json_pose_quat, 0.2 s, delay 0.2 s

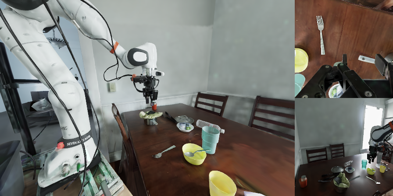R 374 -141 292, 0 4 -100, 22 97 4, 55. Camera -46 -545 457, 69 69 -22, 70 -71 -4
{"arm": {"position": [0.374, -0.141, 0.292], "rotation": [0.000, -0.112, -0.994, -0.018], "gripper": 0.055}}

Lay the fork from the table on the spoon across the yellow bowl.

{"arm": {"position": [0.363, -0.196, 0.232], "rotation": [-0.034, -0.103, -0.994, -0.006], "gripper": 0.051}}
